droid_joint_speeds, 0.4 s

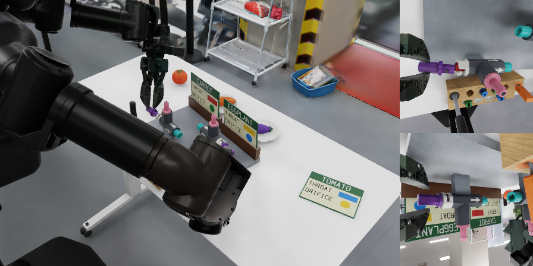R joints 124 -123 -66 -86 15 5 -53, 489 -220 73, 83 55 -8, 10 -2 99, 36. L joints -74 23 -87 -54 18 25 -87, 466 121 83, -43 -31 -85, -90 11 42, 20. Camera -183 -805 890, 53 56 -64, 73 -69 1

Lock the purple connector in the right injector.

[-0.01, -0.04, -0.01, 0.04, -0.02, -0.01, 0.02, 0.62, 0.00, 0.00, 0.00, 0.00, 0.00, 0.00, 0.00, 1.00]
